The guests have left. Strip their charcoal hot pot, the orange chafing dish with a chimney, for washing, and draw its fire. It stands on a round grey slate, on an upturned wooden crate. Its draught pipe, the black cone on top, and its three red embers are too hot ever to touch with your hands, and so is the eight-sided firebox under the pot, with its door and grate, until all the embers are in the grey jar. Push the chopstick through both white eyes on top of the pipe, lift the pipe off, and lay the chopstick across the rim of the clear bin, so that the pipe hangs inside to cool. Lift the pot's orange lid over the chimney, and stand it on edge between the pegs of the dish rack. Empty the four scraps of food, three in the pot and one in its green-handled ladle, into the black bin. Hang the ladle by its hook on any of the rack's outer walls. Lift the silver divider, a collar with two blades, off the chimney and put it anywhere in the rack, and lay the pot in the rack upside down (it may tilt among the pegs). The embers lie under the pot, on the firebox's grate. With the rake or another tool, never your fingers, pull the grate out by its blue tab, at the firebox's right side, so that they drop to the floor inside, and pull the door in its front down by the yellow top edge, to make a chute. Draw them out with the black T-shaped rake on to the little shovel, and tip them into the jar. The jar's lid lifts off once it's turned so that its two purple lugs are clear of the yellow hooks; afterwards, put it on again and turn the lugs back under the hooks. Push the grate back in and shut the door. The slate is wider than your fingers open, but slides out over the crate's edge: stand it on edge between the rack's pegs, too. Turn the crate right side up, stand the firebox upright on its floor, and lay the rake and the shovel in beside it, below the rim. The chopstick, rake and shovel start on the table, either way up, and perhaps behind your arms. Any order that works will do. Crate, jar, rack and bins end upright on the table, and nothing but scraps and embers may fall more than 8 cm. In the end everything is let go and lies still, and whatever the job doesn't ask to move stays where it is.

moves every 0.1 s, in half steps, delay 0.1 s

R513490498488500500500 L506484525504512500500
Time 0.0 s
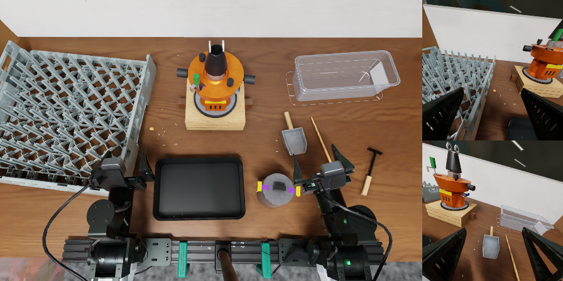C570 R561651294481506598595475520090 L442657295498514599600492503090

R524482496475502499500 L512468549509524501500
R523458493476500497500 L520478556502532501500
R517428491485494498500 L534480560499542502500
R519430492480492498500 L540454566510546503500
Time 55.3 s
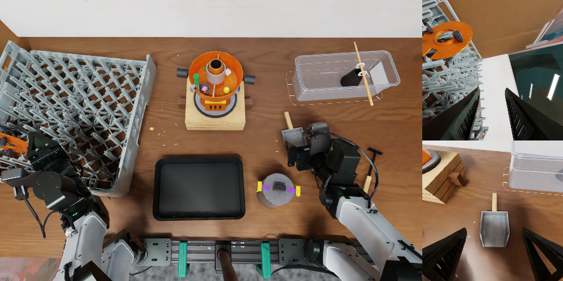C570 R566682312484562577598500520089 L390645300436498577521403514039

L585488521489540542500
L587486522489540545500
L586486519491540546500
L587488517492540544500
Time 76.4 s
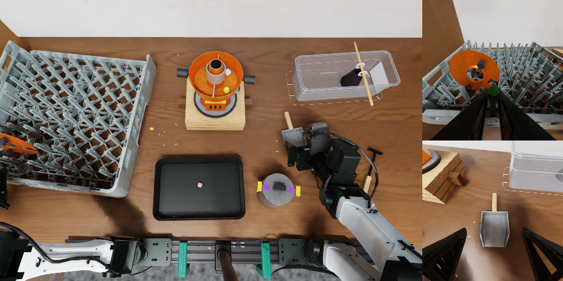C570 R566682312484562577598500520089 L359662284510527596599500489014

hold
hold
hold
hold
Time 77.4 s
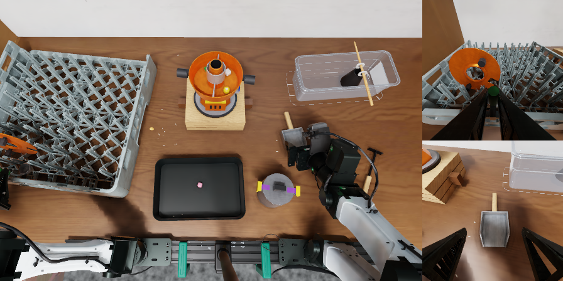C570 R566682312484562577598500520089 L358664284511526596599500489014

L503524499
L504530498
L507536497
L508536495495500497490
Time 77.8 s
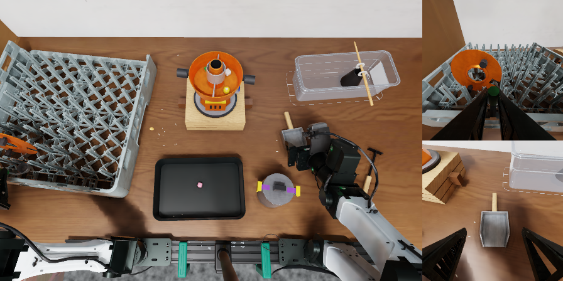C570 R566682312484562577598500520089 L357663285510524597599502489014

L509536496491500495490
L509536496490500497490
L509536496489500496490
L511536497489500496490
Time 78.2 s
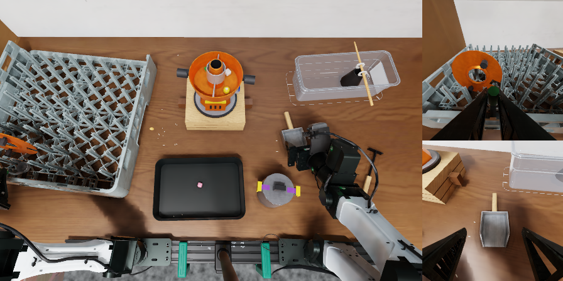C570 R566682312484562577598500520089 L357663284510522597599502489014

L511536497489500496490
L509536496489500496490
L509536496487500495490
L510524495487500495490
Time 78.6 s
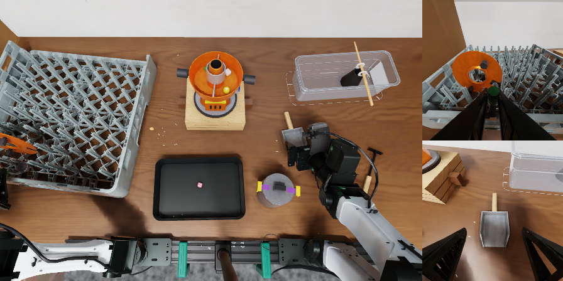C570 R566682312484562577598500520089 L357663284510521597599503489014

L511512493488500493490
L510500492487500495490
L505490491488500497490
L499490495489500503490
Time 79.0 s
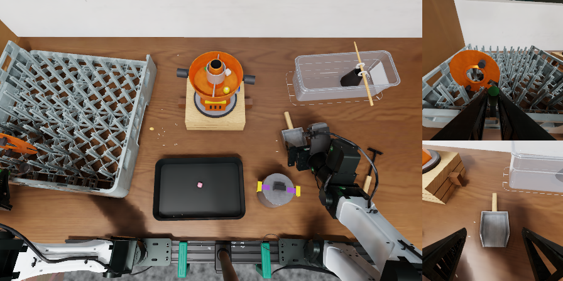C570 R566682312484562577598500520089 L359663284511522597599499489014

L496492495491500507490
L494492494491500507490
L494492494491500507490
L493490496493500508490
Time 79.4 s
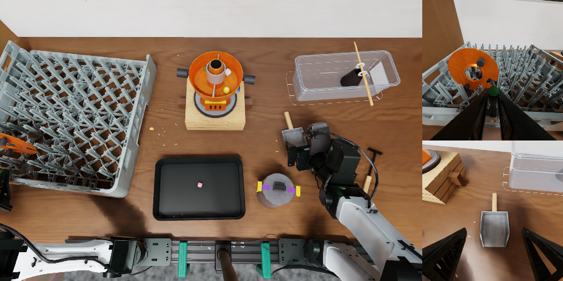C570 R566682312484562577598500520089 L359664283511525596599497489014

L491482499499500506490
L493478500501500505490
L493480500501500505490
L496484500501500505490
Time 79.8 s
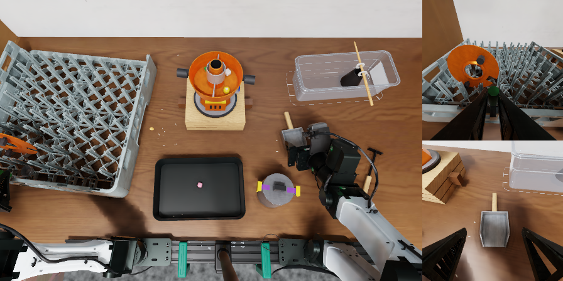C570 R566682312484562577598500520089 L359664283511527596599498489014

L497486501
L498488499
L498488499
L500490500
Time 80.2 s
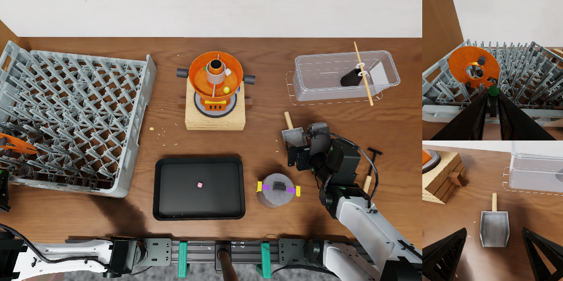C570 R566682312484562577598500520089 L359664283511527596599498489014

L500490500
L500492500
hold
hold
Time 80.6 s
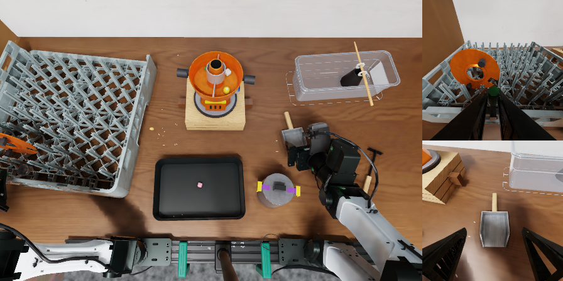C570 R566682312484562577598500520089 L359662283511527596599500489014

L500510500
L500518500
L500524500
L502524501
L504530500
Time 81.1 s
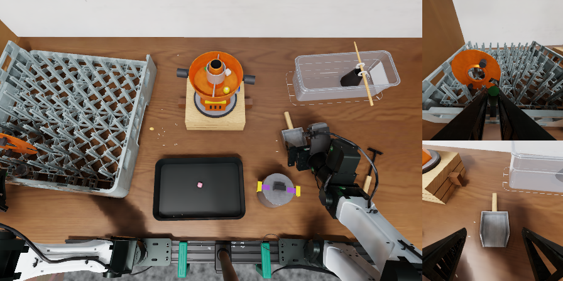C570 R566682312484562577598500520089 L358662283510527596599503489014

L505536499500500493490
L507542500501500491490
L510546499499500490490
L512546500500500488490
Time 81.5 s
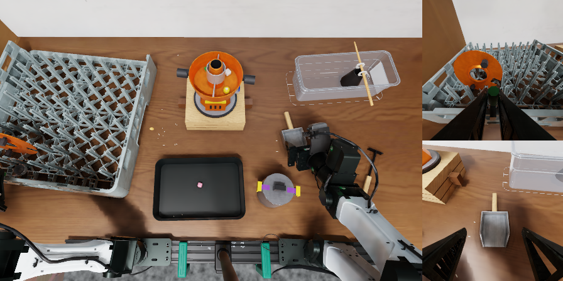C570 R566682312484562577598500520089 L357662283509527596599506489014

L513544498499500486490
L513542498498500485490
L513542498498500485490
L513542498499500486490
L513542498499500486490
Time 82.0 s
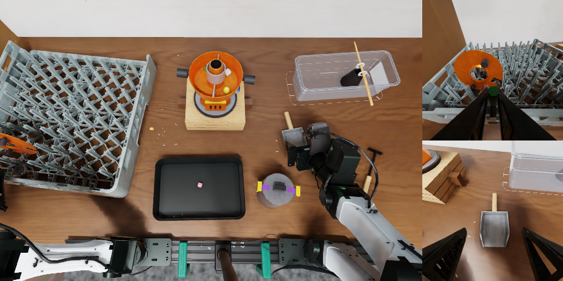C570 R566682312484562577598500520089 L357663283509527596599507489014

L512538500499500486490
L507524500498500492490
L504510500
L502504501
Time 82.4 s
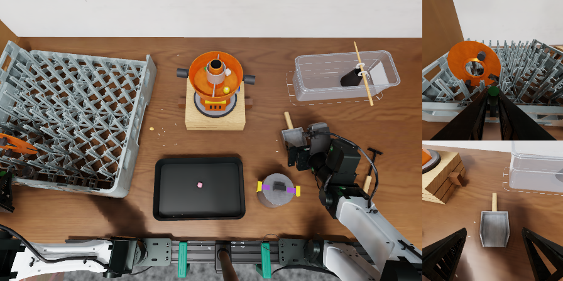C570 R566682312484562577598500520089 L358667283511526596599501489014

L502504501
L502504501
L502504501
L502504501
L502504501
L502504501
L502504501
L502504501
L502504501
L502504501497500501521
L502504501497500501521
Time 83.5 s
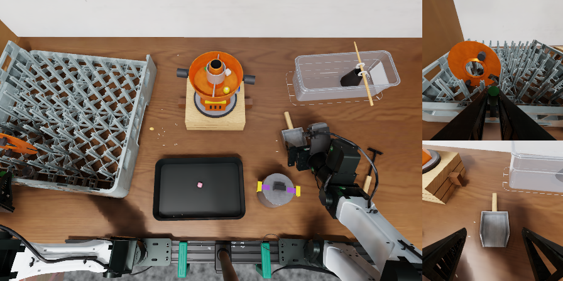C570 R566682312484562577598500520089 L358667283510526596599501489016

L502502501498500499516
L499488502
L496486502506500501500
L496486502506500501500
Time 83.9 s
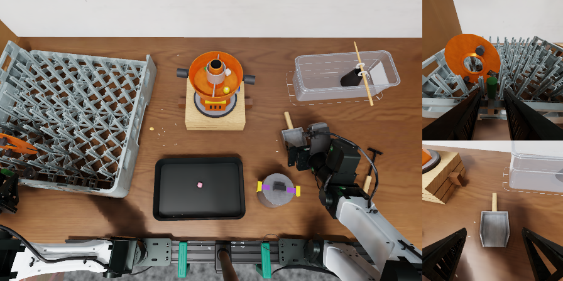C570 R566682312484562577598500520089 L359670282510529595599499489034

L493450477503502502500
L489414452502502504500
L499414467502504520500
L520442493500508531500
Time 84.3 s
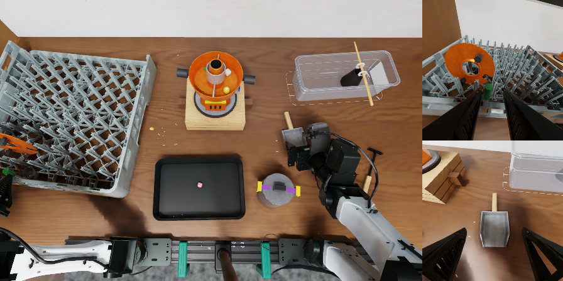C570 R566682312484562577598500520089 L360661279513528595599490489034

L554452519498512520500
L557454522496512511500
L566464530496512511500
L575478531494510510500
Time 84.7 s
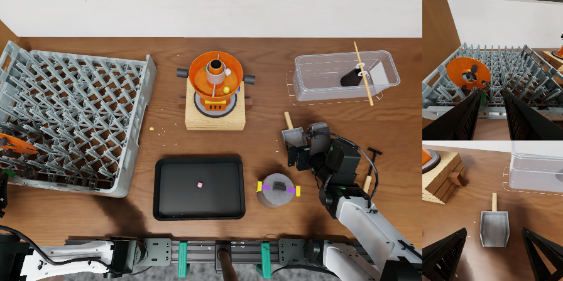C570 R566682312484562577598500520089 L366654280514529595599498486034

L584480534491510507500
L563480526492508502500
L562484525493506500500
L570490528493506500500
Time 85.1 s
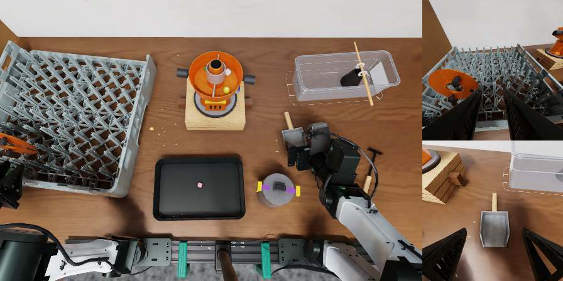C570 R566682312484562577598500520089 L377651285518532593598503480034

L585486533492508498500
L564484522493506496500
L561486523491504495500
L566492526490504497500
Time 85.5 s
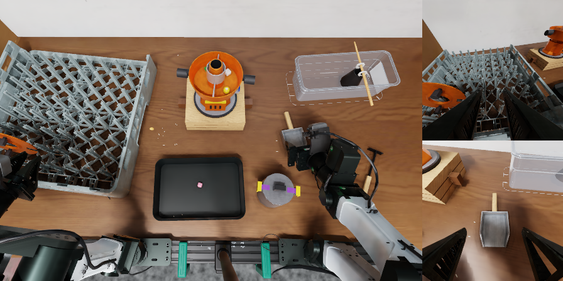C570 R566682312484562577598500520089 L388648290522535591597505475034

L584488532490506497500
L562488521491502495500
L560492520491502492500
L564494525490502494500
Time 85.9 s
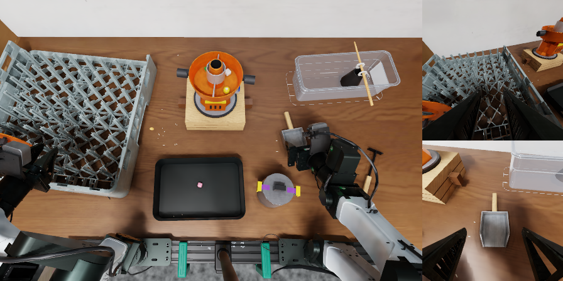C570 R566682312484562577598500520089 L399646295525537589595506470034

L579490528490504494500
L559492519491502495500
L556494520491500492500
L560496524490502494500
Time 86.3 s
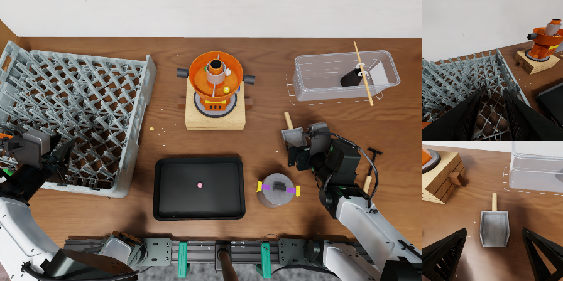C570 R566682312484562577598500520089 L410643299529539587594506466034

L576492529489502496500
L554494519490498497500
L552498517489496496500
L556498524489498496500
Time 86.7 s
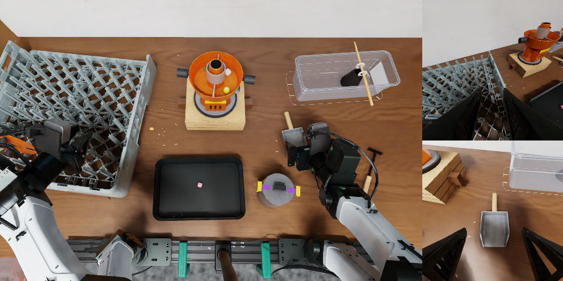C570 R566682312484562577598500520089 L422641304534541585592506461034

L569494529488500497500
L546496521489496498500
L542490520491494499500
L545480527495496501500
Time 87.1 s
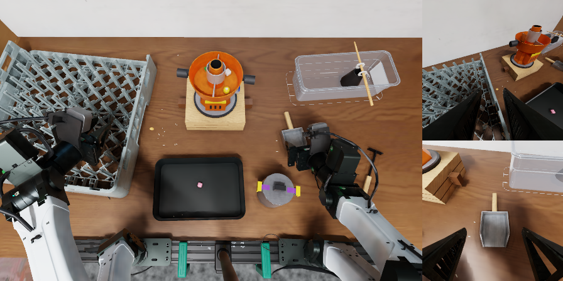C570 R566682312484562577598500520089 L433639308538544581590503456034

L558468532498500503500
L539466528501496505500
L539464533501496505500
L547468538497496505500
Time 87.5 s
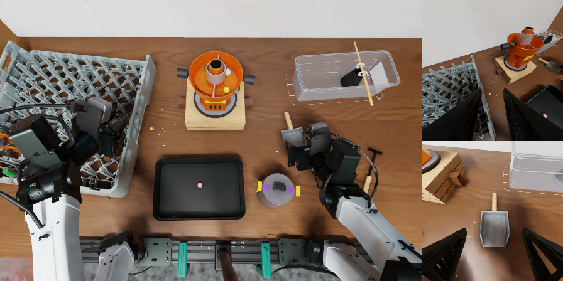C570 R566682312484562577598500520089 L444638312542547578588501452034

L559470545495498504500
L539476540498494503500
L537476539498494503500
L546470539500496504500
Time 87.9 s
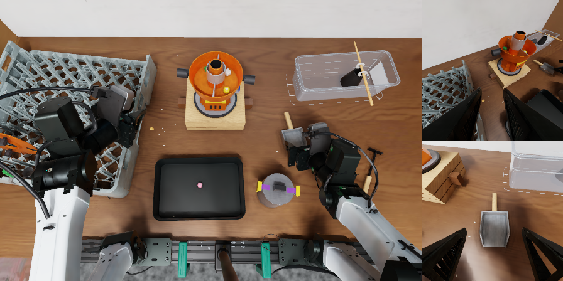C570 R566682312484562577598500520089 L455636317545550574585500448034

L561464546500500504500
L543470537501496505500
L543470537500496504500
L552470538500496504500
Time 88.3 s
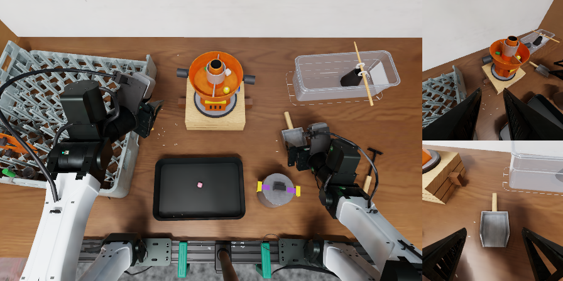C570 R566682312484562577598500520089 L465634322548552570583499444034

L564468541497500505500
L542476532
L542474535500496504500
L551472535500498504500
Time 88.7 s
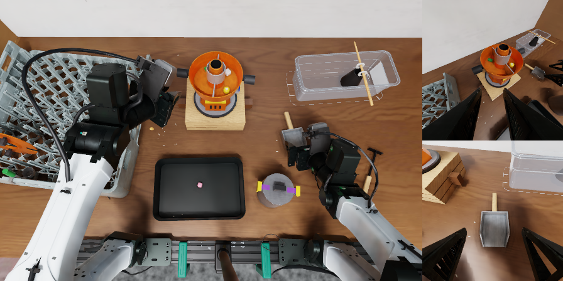C570 R566682312484562577598500520089 L476632326550555567581499441034

L567468540500502504500
L548474533
L536486538
L529496541503494502500
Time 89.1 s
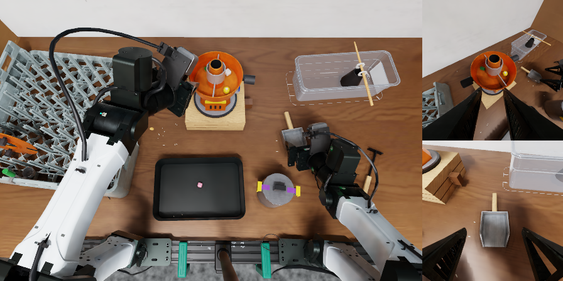C570 R566682312484562577598500520089 L486630331552557564578498438034

L530500544503496502500
L526498541505496503500
L522490537506496501500
L518484532509496501500
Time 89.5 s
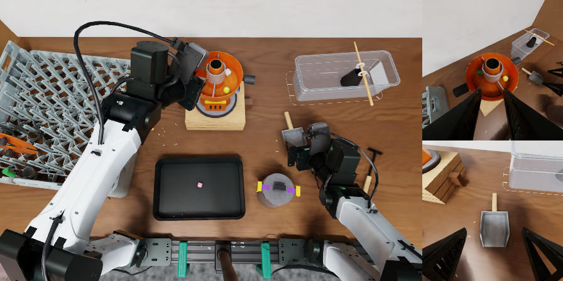C570 R566682312484562577598500520089 L491633336552559562578498438034

L516484528507496500500
L510484522506496501500
L504488516506496501500
L499492513505498503500
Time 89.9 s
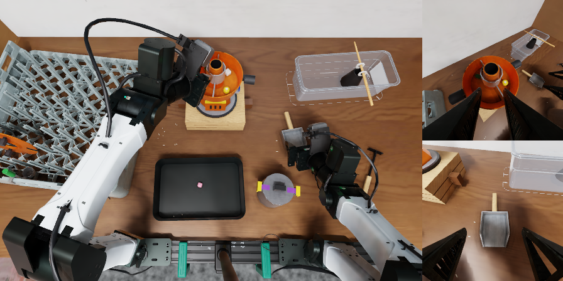C570 R566682312484562577598500520089 L494634338552558562578497437034

L497498510
L495502509
L495502509
L493504508
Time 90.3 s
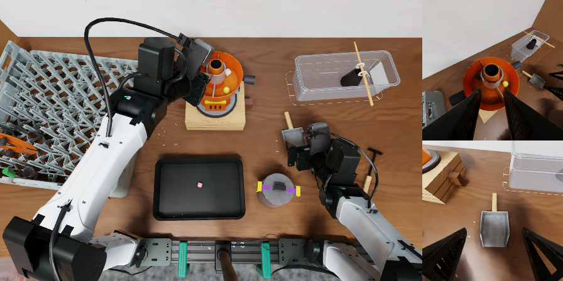C570 R566682312484562577598500520089 L494633338552557563578498437034

L493506508
L494506506
L494506506
L494506506
L494508506
L495506504
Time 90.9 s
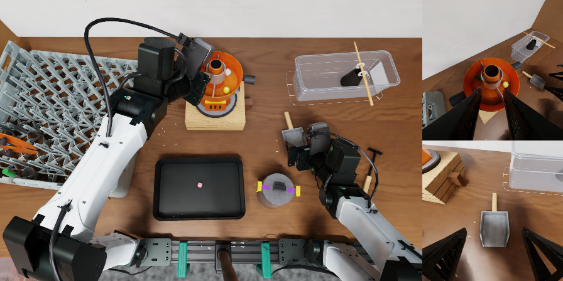C570 R566682312484562577598500520089 L494633338552557563578498437034

L496506502
L496504502
L499504502
hold
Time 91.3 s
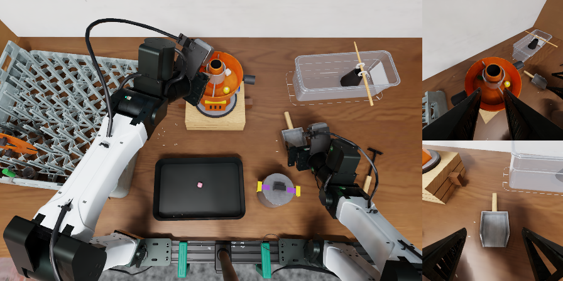C570 R566682312484562577598500520089 L493634339551557564578500438034

hold
hold
hold
L511512516498500499540
L522524529498500499540
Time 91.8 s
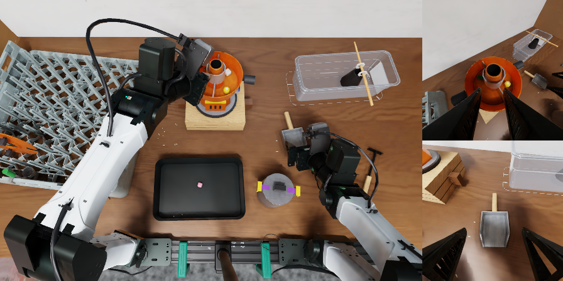C570 R566682312484562577598500520089 L493634339551557564578500438045

L526530534497500501517
L522510522
L523490521
L523476523508500495500
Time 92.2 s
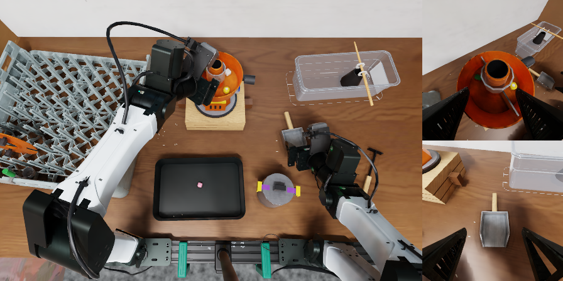C570 R566682312484562577598500520089 L495643343549561562579499438073

L525478524508500495500
L523482521505500496500
L519478516505500496500
L517474515506500494500
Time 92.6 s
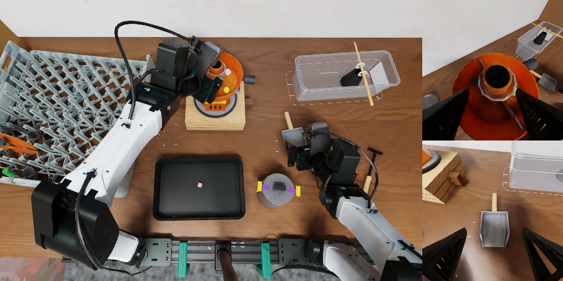C570 R566682312484562577598500520089 L497645346550561562578500438073

L519474516506500494500
L520476517506500494500
L522480518506500494500
L520476514506500494500
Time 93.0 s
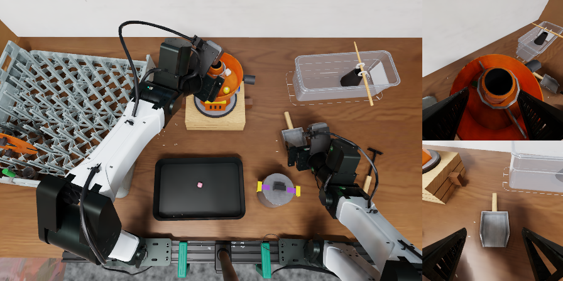C570 R566682312484562577598500520089 L498646347550560562578500437073

L514472511505500496500
L514468508505498496500
L514466508506498494500
L512470507503500495500
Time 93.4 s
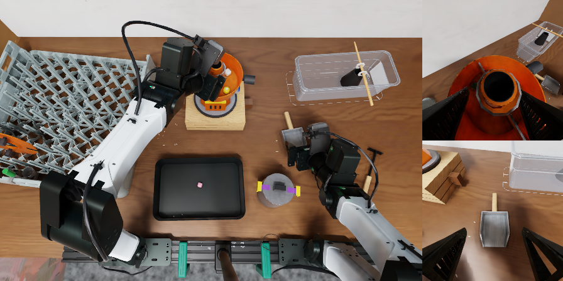C570 R566682312484562577598500520089 L499646348550560562578500437073

L510472506503500495500
L509478505
L505490499
L504496498
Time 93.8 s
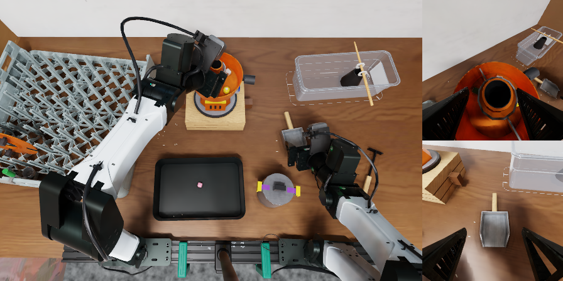C570 R566682312484562577598500520089 L500643349551558564578500438073

hold
hold
hold
L500498500500500500460
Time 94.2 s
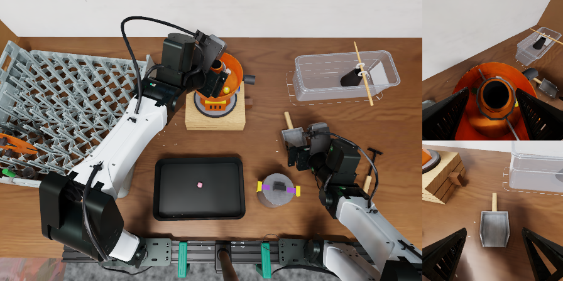C570 R566682312484562577598500520089 L500643349551558564578499438073

L500498500500500500460
L499500502500500500460
L499500502502500501460
L499500502502500501460
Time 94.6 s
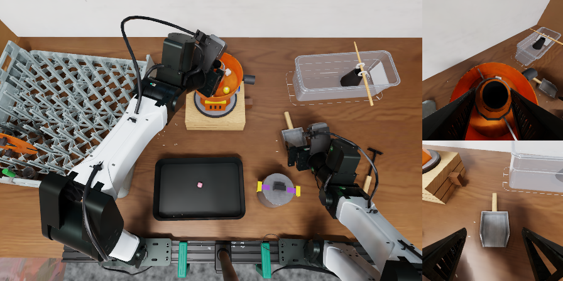C570 R566682312484562577598500520089 L501643349551558563578499438051

L499500502500500500460
L499470497
L497440493
L498416499
